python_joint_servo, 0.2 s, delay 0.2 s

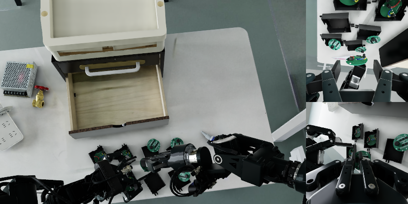R joints 62 -32 -5 87 120 -22 -7, 315 -20 128, 8 76 -64, 38 -62 -69, 11. L joints -72 25 25 -104 100 2 17, 300 4 129, 31 -66 -68, 91 42 0, 62. Camera 193 -29 1048, 32 -3 -95, -10 -100 0
right.servo_j([1.079, -0.554, -0.091, 1.514, 2.097, -0.378, -0.119])
right.gripper.move(0.011)
left.servo_j([-1.256, 0.433, 0.436, -1.812, 1.742, 0.038, 0.291])
left.gripper.move(0.062)

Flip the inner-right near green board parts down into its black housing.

right.servo_j([1.085, -0.553, -0.098, 1.515, 2.105, -0.375, -0.114])
right.gripper.move(0.000)
left.servo_j([-1.252, 0.419, 0.437, -1.798, 1.741, 0.041, 0.292])
